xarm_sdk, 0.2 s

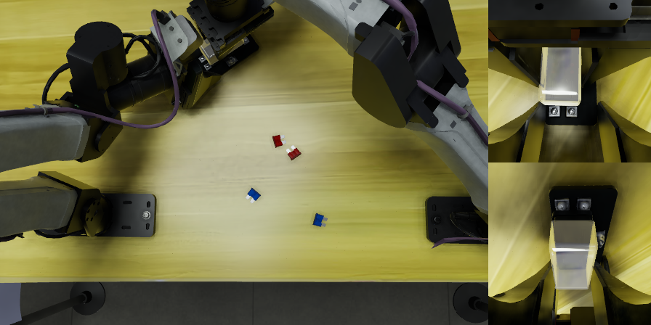R 273 110 38, -1 -1 -100, -82 -57 1, 32. L 248 132 19, 51 -74 -43, -82 -57 0, 50. Camera -2 -1 697, 13 10 -99, 1 -100 -10
right.set_servo_cartesian([272.7, 110.1, 38.4, 179.2, -0.2, -55.2])
right.set_gripper_position(313)
left.set_servo_cartesian([247.5, 131.8, 18.6, 179.8, -64.4, -55.2])
left.set_gripper_position(487)

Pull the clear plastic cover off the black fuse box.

right.set_servo_cartesian([275.3, 106.8, 69.4, 182.3, 1.2, -55.2])
right.set_gripper_position(0)
left.set_servo_cartesian([245.7, 132.6, 15.8, 178.7, -63.4, -54.7])
left.set_gripper_position(87)
